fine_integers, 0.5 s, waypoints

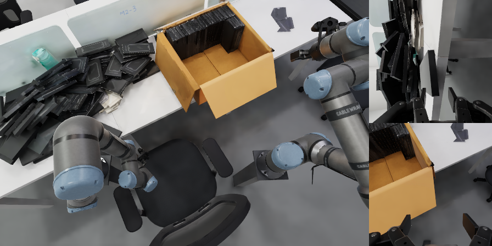R 371 -531 407, 45 0 -90, 2 -100 1, 88. L 123 361 12, 70 67 -24, -18 -17 -97, 42. Camera -199 -22 1109, 38 0 -92, -3 -100 -2
37111,-53082,40658,30539,290,7187,8758,12338,36084,1210,-17025,7314,-5668,4227

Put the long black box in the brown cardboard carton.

36957,-51119,41981,32102,-802,790,4834,14009,38139,688,-17056,7279,-5673,4182
